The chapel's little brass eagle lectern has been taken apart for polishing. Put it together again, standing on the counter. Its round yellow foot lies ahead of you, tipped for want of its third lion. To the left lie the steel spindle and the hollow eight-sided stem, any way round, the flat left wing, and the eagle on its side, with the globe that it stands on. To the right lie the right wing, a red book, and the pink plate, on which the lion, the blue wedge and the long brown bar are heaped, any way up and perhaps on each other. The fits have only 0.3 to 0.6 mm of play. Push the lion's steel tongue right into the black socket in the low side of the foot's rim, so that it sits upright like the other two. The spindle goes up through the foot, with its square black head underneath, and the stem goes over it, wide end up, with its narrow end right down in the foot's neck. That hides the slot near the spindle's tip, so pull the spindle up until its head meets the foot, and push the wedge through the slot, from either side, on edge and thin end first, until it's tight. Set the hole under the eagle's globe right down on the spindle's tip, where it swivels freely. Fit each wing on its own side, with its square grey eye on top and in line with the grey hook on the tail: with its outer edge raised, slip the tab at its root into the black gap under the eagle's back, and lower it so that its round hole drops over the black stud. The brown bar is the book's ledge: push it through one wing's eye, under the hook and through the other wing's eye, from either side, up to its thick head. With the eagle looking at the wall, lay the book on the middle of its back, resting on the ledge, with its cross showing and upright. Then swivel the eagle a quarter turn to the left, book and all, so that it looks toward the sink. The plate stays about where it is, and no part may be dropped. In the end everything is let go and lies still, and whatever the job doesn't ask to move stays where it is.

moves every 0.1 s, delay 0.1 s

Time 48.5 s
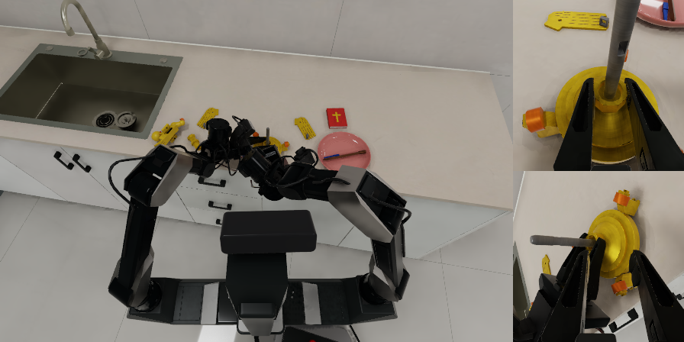C560 R515676368512550586543575450031 L509685384589527538539499408027

L499508499
L499509499
L499510498
L499510498
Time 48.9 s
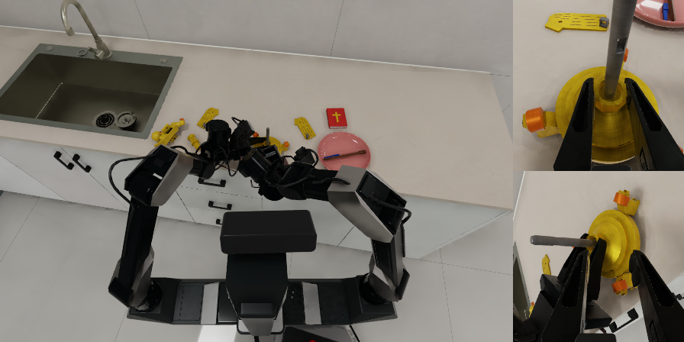C560 R515676368512550586543575450031 L509686384589526538539500408027

L499510499
L499510499
L499510499
L499510499
L499509499
L499509499
L499509499
L499508499
L499508499
L499508499
L499507499
L499507499
L499505499
L500504500
L500504500
L500503500
L500503500
L500503500
L500503500
L500502500
L500502500
L500502500
L500502500
hold
L500502499500500500514
L500502499500500500514
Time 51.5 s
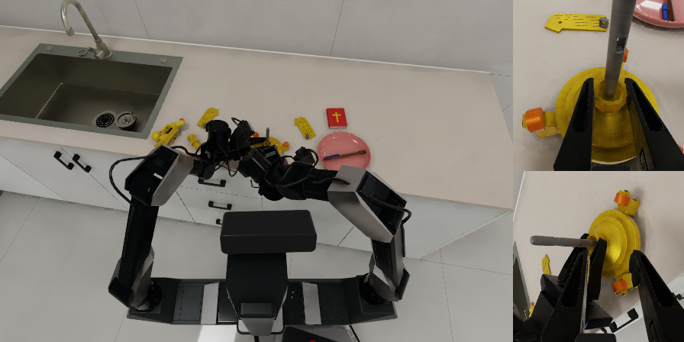C560 R515676368512550586543575450031 L509686384589525538539500408027

L500501499500500500512
L500495500
L500494500
L500496500
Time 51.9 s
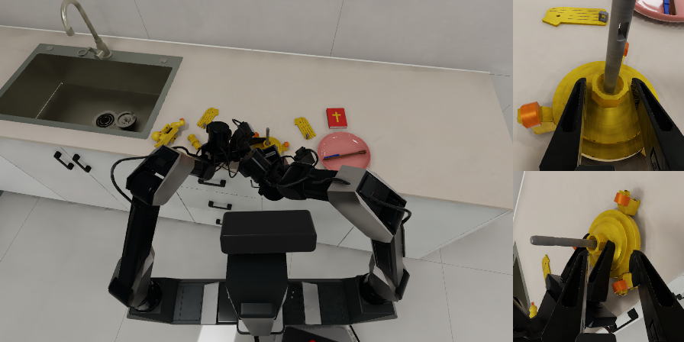C560 R515676368512550586543575450031 L509687384589526538539500408039

L500496500
L500497500
hold
L498497499
L495495498
